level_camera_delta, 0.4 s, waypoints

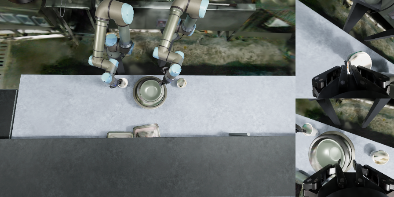R 195 1379 417, -14 99 -5, 92 14 35, 46. L -205 1529 447, 18 98 10, 84 -21 50, 7. Camera 1600, 4 98 21, 100 -4 0

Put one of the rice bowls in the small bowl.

R504498501500500499501 L500500500500500500493
